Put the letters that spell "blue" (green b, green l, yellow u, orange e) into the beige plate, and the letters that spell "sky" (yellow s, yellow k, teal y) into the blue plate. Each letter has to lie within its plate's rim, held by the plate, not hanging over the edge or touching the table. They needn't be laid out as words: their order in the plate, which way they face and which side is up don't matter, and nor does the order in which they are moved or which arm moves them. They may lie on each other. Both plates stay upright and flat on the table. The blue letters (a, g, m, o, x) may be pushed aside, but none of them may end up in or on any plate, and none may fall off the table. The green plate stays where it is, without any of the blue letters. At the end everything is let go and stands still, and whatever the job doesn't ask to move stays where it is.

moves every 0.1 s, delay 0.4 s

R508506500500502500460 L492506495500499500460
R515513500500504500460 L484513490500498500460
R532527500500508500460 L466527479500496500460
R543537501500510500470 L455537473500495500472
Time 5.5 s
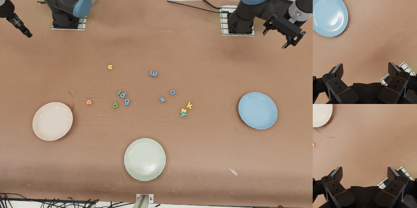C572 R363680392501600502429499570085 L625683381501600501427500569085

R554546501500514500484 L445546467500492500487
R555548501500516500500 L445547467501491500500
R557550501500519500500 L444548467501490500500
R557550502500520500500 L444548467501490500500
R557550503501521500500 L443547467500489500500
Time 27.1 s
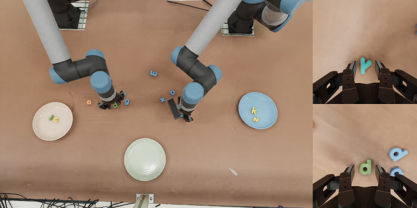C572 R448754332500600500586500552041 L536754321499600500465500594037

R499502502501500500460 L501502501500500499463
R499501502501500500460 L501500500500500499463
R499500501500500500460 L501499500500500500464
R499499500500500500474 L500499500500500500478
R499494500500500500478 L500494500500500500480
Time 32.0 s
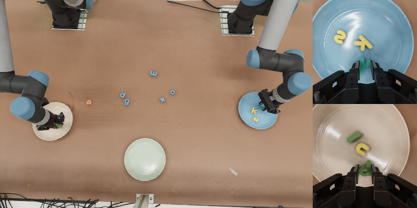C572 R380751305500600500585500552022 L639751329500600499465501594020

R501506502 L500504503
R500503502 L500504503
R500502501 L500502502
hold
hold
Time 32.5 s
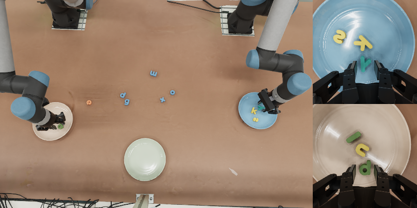C572 R380752305500600500585500552036 L639752330500600499465501594034

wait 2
R502488502500500500507 L500494500
R503476503500500500507 L500488500
R520467519500501500507 L501473499500500500540
R536465533 L502462498499500500540
R552476549 L506449496499500500540
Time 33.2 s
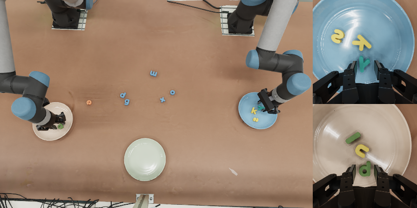C572 R380752305500600500586500552036 L639752330500600500465500594034

R556488553499502500500 L509444496499500500539
R557501554 L511448495499500500527
R555504552 L511456496499500500515
R540506537 L509470496
R527505525 L506477497
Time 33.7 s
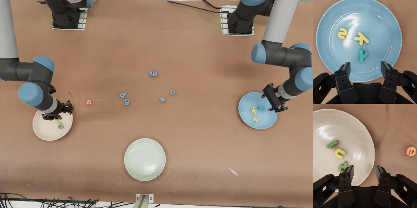C572 R396742321500600501586500551043 L641736331500600501465499594070

R512501509 L503487497
R506498504 L501492497
R501497499 L500496497
R501497500 L500496497
R501497500 L500496498
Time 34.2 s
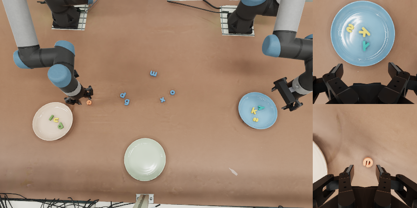C572 R412745337500600501587500549043 L644724330500600501465499594085

R501498500 L500496498
L500497498
L500498499
hold
hold
hold
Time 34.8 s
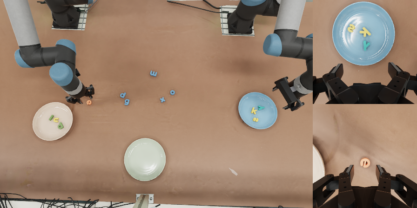C572 R413744337500600500587500550043 L644723329500600501465500594085

hold
R500507500
R500514500
R500522500
R500525501
R500523502
R500518502
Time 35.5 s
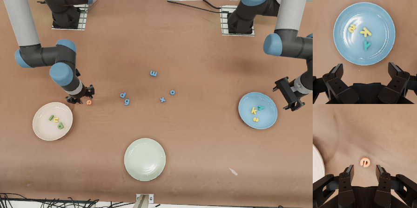C572 R413746337500600500587500550043 L644723329500600500465500594085

R500512502
R500509502
R500506502
R500505501
R500504501
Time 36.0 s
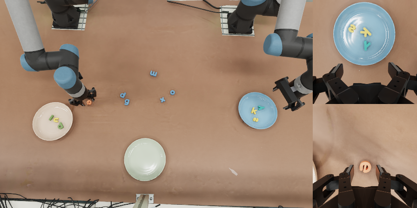C572 R413753336500600499587500550043 L644723329500600500465500594085

R500504501
R500502501501501500460
R500501501500501500460
R500500500500501500460
R500499500500500500472
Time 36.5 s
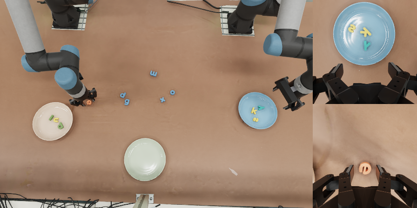C572 R413754337500600500587500550043 L644723329500600500465500594085

R500494500500500500478
R500490500500500500478
R497481497500500500478
R495475495
R491475493
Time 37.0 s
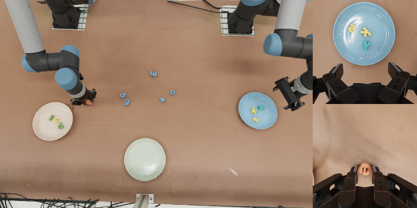C572 R413755337500600500587500549023 L644723329500600500465500594085

R489479492
R489486492
R492490494
R495494496
R497495497
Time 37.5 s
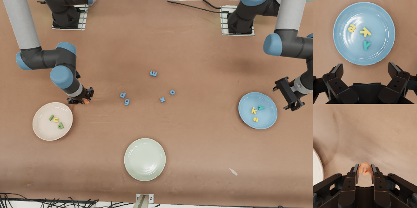C572 R411747336500600501587500549023 L644723329500600500465500594085

R498496498
R498496498
R498496498
R499497499
hold
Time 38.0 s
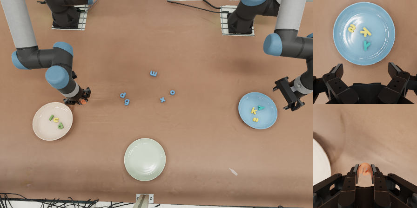C572 R409745335500600501587500549023 L644723329500600500465500594085

hold
hold
hold
R491497493
R483495487
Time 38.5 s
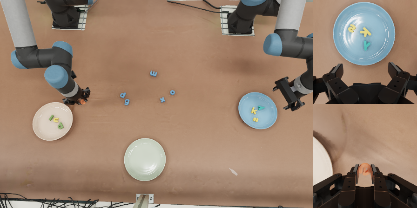C572 R409744334500600500587500549023 L644723329500600500465500594085

R466492472
R454492463
R443495454
R441499454
R440505453
R440507453
R453521462
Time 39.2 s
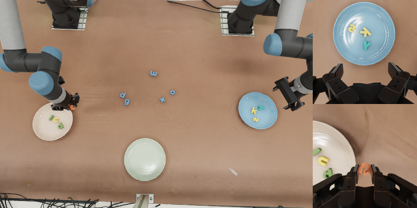C572 R393740322500600500587500549023 L644723329500600500465500594085

R465533473
R484535487
R492527494
R500517499
R500513500
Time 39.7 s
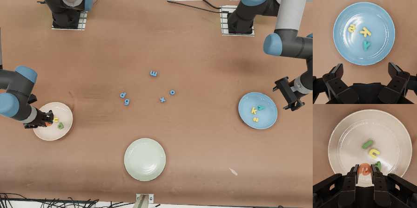C572 R369745303500600500587500549023 L644723329500600500465500594085

R500508501500500500514
R501506502500500500514
R501505502501500500514
R501504501501500500509
R501503501
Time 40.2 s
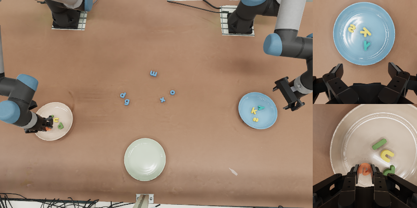C572 R367751301500600500587500549023 L644723329500600500465500594085

R501503501
R501502501
hold
hold
R501491500500500500540
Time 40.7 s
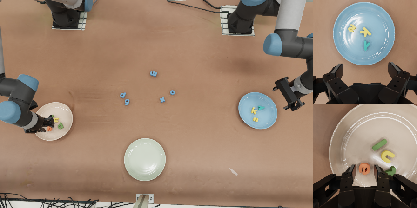C572 R367752302500600500587500549037 L644723329500600500465500594085

R501481500500500500540
R507458499500500500540
R513443497500500500536
R522435494499500500525
R526439493499500500513
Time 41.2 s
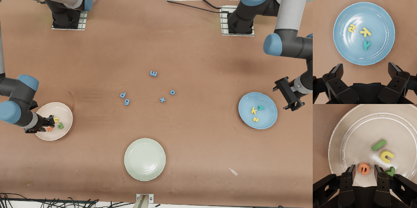C572 R367750302500600501587500549049 L644723329500600500465500594085

R522454494
R516468496
R507484498
R504490498
R501494499
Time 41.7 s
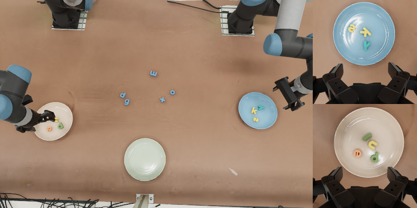C572 R376727300500600501587499549085 L644723329500600500465500594085

R500494499
R500495499
R500495499
R500496499
R500497500
hold
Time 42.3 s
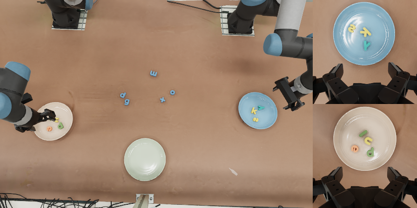C572 R377724300500600501587500549085 L644723329500600500465500594085

hold
hold
hold
hold
hold
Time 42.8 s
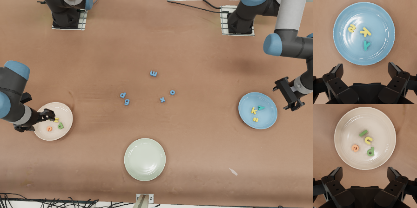C572 R377723300500600500587500549085 L644723329500600500465500594085

hold
hold
hold
hold
hold
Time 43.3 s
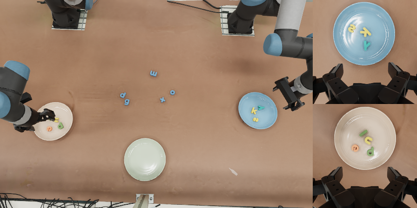C572 R377723300500600500587500549085 L644723329500600500465500594085

hold
hold
hold
hold
hold
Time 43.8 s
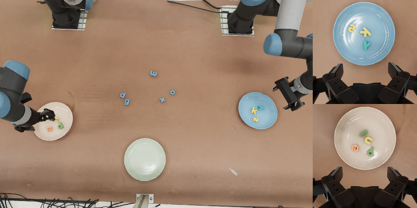C572 R377723300500600500587500549085 L644723329500600500465500594085

done
